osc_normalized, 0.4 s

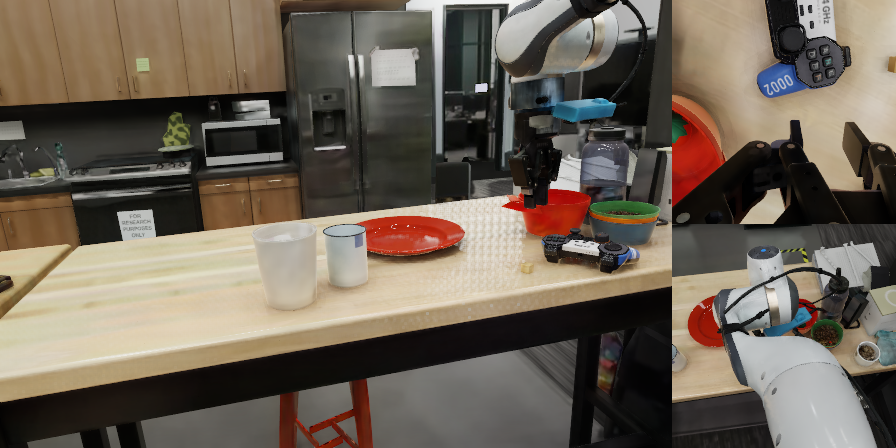R 483 -160 104, -6 2 -100, -3 100 2, 35. Camera 3 605 314, 80 -53 -27, -57 -82 -7

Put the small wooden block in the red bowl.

[-0.118, 0.304, -0.105, 0.006, -0.032, -0.001, 0.21]
